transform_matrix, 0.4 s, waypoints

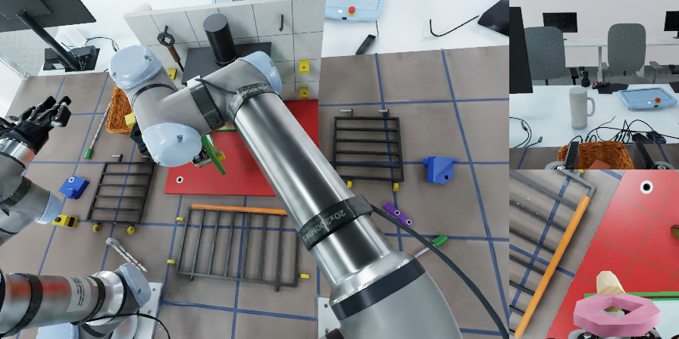R 448 59 295, 0 0 -100, 89 46 0, 22. L 578 476 365, 97 -2 -26, -3 -100 0, 46. Camera 160 -198 895, 37 18 -91, 7 -98 -16
right matrix: -0.455 0.890 -0.002 0.448 0.890 0.455 -0.003 0.059 -0.002 -0.003 -1.000 0.295; gripper: 0.022
left matrix: 0.255 -0.025 0.966 0.578 -0.006 -1.000 -0.025 0.476 0.967 0.000 -0.256 0.365; gripper: 0.046

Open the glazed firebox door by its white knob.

right matrix: -0.056 0.998 0.000 0.432 0.998 0.056 -0.003 0.148 -0.003 0.000 -1.000 0.295; gripper: 0.000
left matrix: 0.256 -0.025 0.966 0.578 -0.007 -1.000 -0.024 0.476 0.967 0.000 -0.256 0.365
